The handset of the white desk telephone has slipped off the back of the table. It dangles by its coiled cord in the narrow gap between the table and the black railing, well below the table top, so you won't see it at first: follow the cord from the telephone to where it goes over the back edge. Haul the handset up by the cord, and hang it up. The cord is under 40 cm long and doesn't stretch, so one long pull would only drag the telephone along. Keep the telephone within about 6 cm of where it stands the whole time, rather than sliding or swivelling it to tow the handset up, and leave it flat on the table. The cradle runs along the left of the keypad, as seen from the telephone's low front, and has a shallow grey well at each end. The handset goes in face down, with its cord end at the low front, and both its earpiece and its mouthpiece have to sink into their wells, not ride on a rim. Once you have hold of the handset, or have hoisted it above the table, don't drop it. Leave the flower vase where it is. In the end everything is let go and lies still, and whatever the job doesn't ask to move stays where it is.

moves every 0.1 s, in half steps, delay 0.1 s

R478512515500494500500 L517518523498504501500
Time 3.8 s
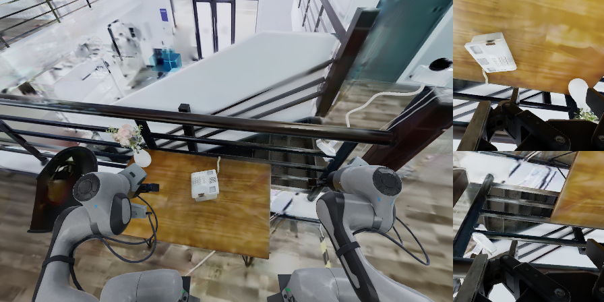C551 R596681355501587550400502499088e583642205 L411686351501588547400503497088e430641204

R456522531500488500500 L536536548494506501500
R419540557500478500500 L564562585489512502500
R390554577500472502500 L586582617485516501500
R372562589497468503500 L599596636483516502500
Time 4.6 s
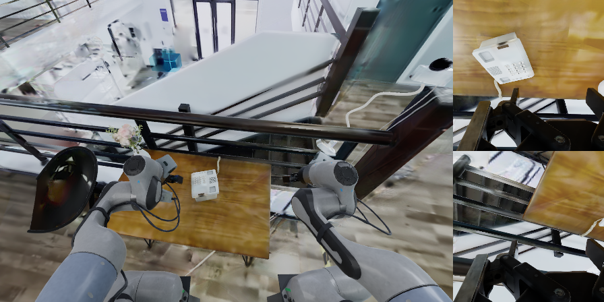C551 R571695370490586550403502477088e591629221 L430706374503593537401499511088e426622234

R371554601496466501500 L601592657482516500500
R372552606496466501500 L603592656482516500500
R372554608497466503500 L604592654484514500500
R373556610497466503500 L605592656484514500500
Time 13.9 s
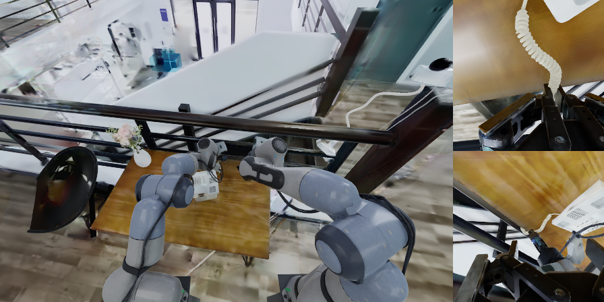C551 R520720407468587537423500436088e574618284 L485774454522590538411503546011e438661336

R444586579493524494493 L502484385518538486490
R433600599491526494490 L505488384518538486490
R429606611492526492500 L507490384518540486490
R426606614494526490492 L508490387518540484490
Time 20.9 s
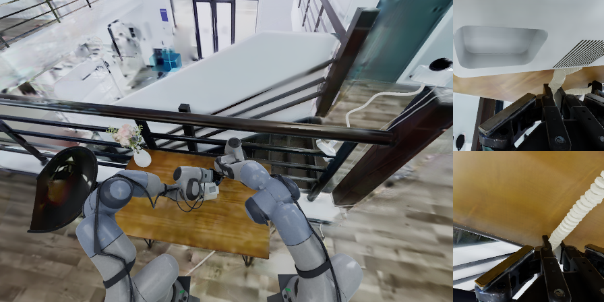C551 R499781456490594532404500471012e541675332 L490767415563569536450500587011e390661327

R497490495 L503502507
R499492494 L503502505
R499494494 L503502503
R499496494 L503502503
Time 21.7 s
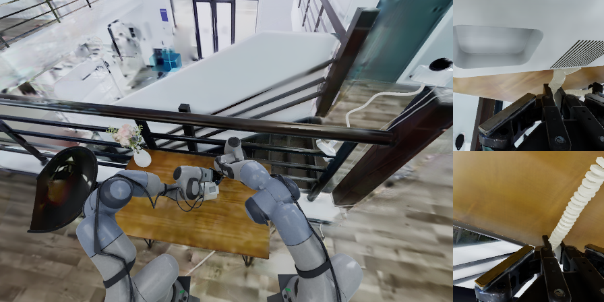C551 R498780456490594532404500471012e541675332 L490768416563569536450500587011e390662327

R501498494
R501500494
R501500494
R503502495
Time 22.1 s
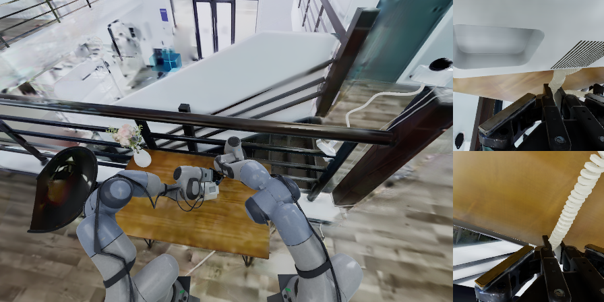C551 R498779456490594532404500471012e541675332 L490768416563569536450501587011e390662327

R503502495
R503500495
R501500496
hold
hold
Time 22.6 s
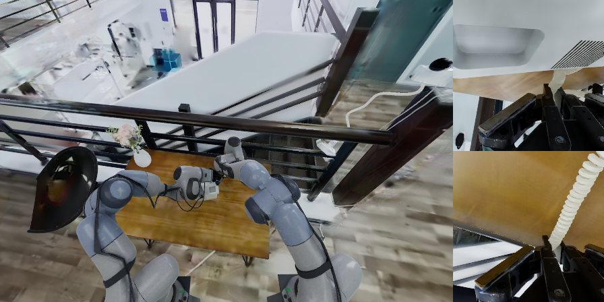C551 R498779455490594532404500471012e541675332 L490768416563569536450500587011e390662327

hold
hold
hold
hold
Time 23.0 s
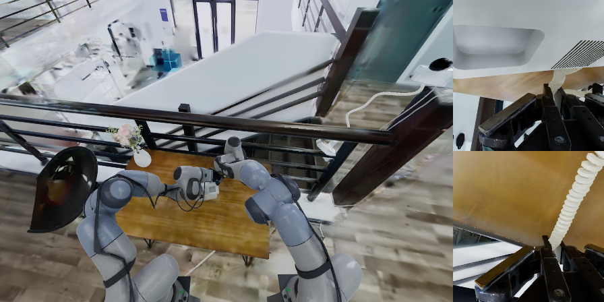C551 R498779455490594532404500471012e541674332 L490768416563569536451500587011e390663327

L500498500500498500534
L500498500500498500534
L500498500500498500534
L500498500500498500523
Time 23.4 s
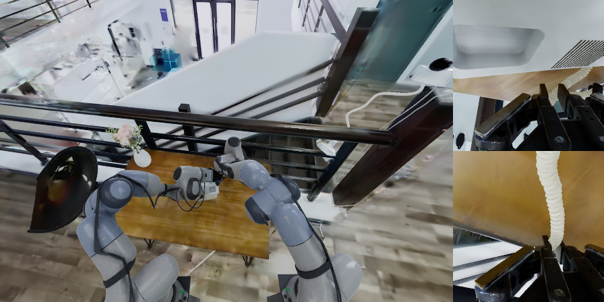C551 R498779455490594532404500471012e541674332 L490768416563569536451500587027e390663327

L498496501500498500511
L498496501
L498498501
hold
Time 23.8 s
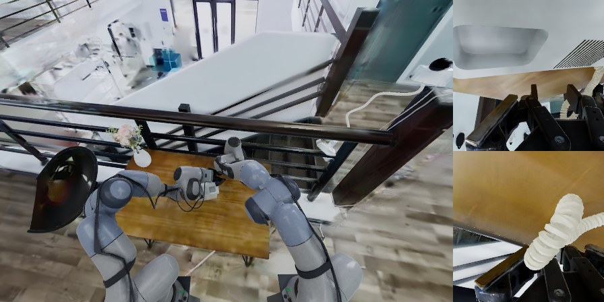C551 R498779455490594532404500471012e541674332 L490768416563568536450500587044e390663327

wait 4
L489484493
L478468489
R502486511510498502490 L459446480500500500508
R503472521519498507490 L440432474500500500508
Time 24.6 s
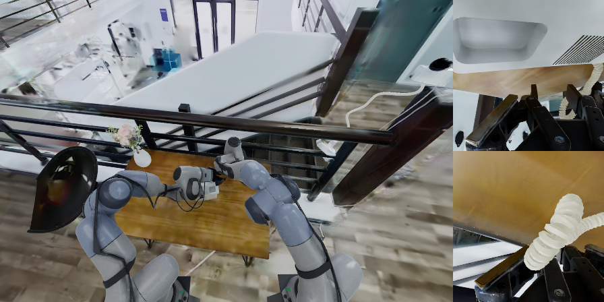C551 R498779455490594532404500471012e541674332 L490766416564567537450501586044e388662326

R504450534531496509490 L419432477503502497512
R508434537538494513490 L407440484505504495500
R508412529540490514490 L402452499509506490507
R506398520540490514490 L404460514512506482500
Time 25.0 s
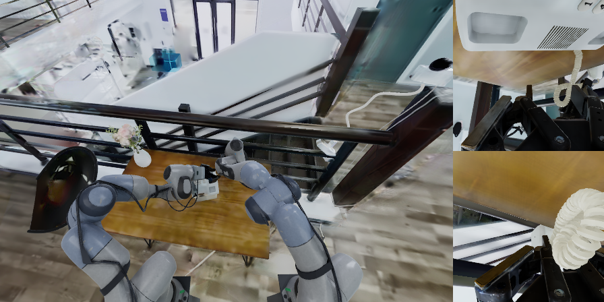C551 R498772462486586548404500471012e541671331 L480756415566564540448501585056e378660317

R505384505540490514490 L411460528517506473507
R503372497540490514490 L420460537520506468500
R498370489536490513490 L422456545521506462508
R495368485533490510490 L422454554523506462500
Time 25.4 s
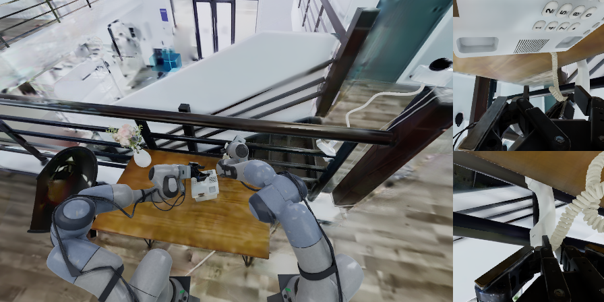C551 R497755465477571566405499469012e544663329 L464751417570557542448501585063e364668306

R486376480523492505490 L419452557523506462507
R476382478518494504490 L416452558525504463500
R463392475508494500490 L413452558525504465507
R452398470503494497490 L411454557525502465500
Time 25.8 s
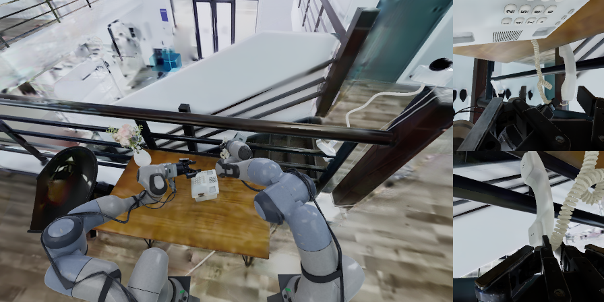C551 R494737463472561574406498466012e547654325 L452745423579542546449502586070e353688296

R442410466498490491490 L409454555522502466508e488622462
R435416462496486489490 L407456554522502466500e496602474
R432424459496480489490 L422462545519502470505
R432432459497476487490 L436468536516502475500
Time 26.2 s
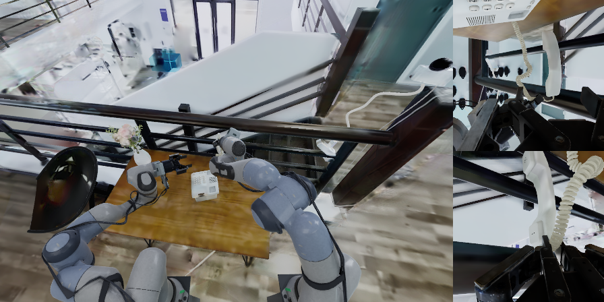C551 R484724457470562572408501461012e543647317 L439739430584525549449501586078e350703290

R434446458496472483490 L459478525512502484500e504526501
R437454461499470479490 L478486515509504490500e503502507
R443462464499470479490 L490494508505504495500
R444468466501470480490 L495498505
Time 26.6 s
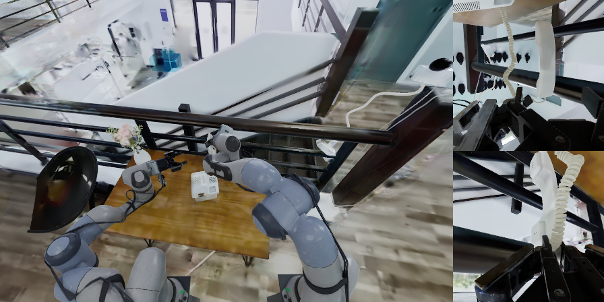C551 R473717449465566567413504450012e543643312 L433736433585515550449502586079e350707289

R446474467501470480490 L495502505
R446474469502470482490 L493502504e501460513
R452476476502474484490 L493504504e501452515
R460476485503478486490 L495506503
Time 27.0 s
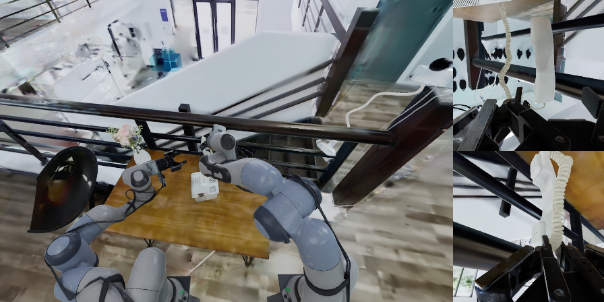C551 R465715442462570561421510440012e543640310 L433735434586511550450502586079e350706290

R476478498505484489490 L496510499498502508500
R484480507504488493490 L497510497497502505500
R491482512504492493490 L499510496e500478502
R492484515503492495490 L499508496
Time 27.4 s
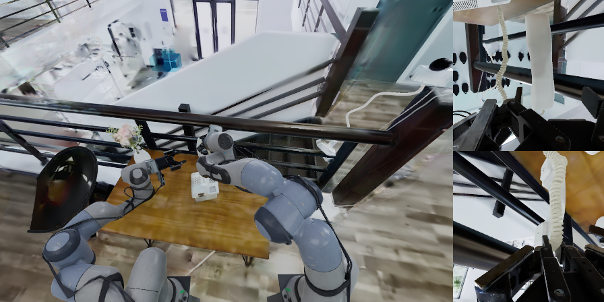C551 R462714439461571559424512436012e544640309 L432735434586514549451500587079e350701291

R492482517505492495490 L500506498
R492480517505494495490
R494484515503494497490
R495490513 L502496499
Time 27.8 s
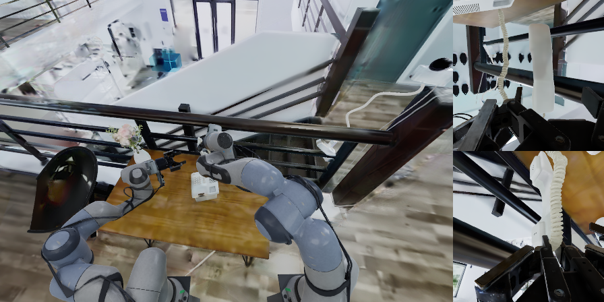C551 R461713440461571558426514434012e544640309 L432736434586515549451501587079e350699291

R498496510 L502496500
R498502508 L502496500
R497504505
R495506503
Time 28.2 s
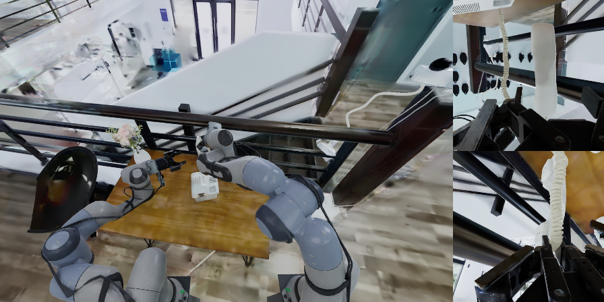C551 R462711441461571558427514433012e545640310 L432736434586515549451501587079e350699292

R495506503
R497504503
R497502503
R497500503
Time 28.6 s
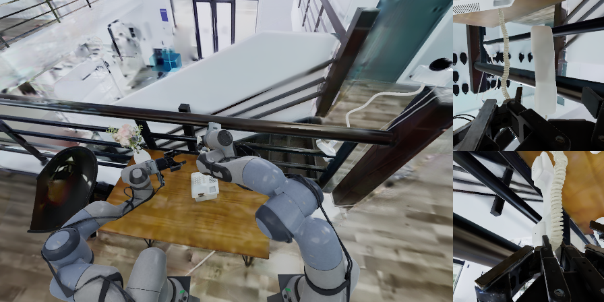C551 R461712441461572558427514433012e544640310 L432736434586515549451501587079e350699292

hold
hold
hold
hold
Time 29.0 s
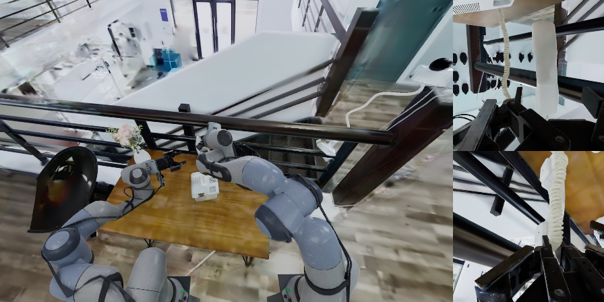C551 R461712441461571558427514433012e544640310 L432736434586515549451501587079e350699292

hold
hold
hold
hold
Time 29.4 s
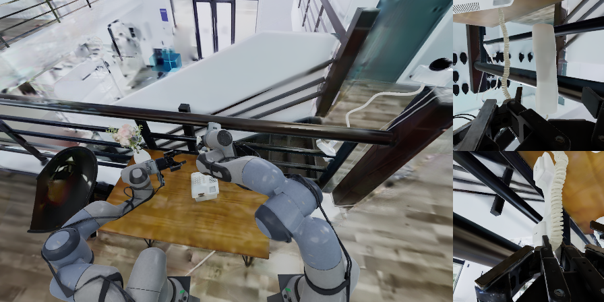C551 R461712441461571558427514433012e544640310 L432736434586515549451501587079e350699292

hold
hold
hold
hold
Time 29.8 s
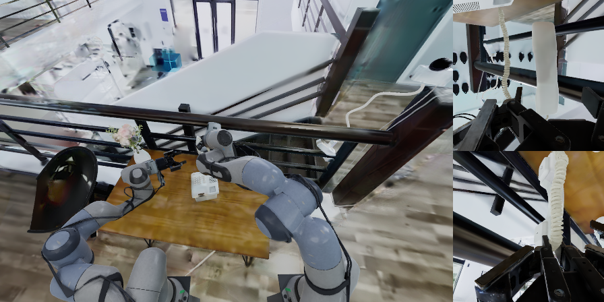C551 R461712441461571558427514433012e544640310 L432736434586514549451501587079e350700292

hold
hold
hold
hold
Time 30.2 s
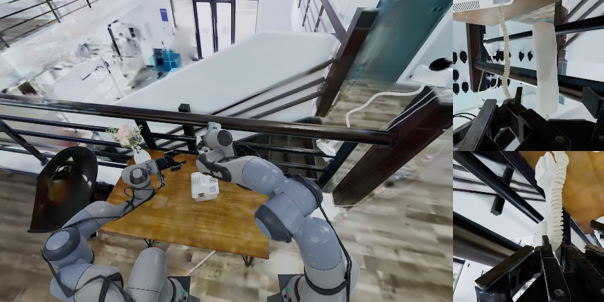C551 R461712442461571558427514433012e544640310 L432736434586514549451501587079e351700292

hold
hold
hold
hold
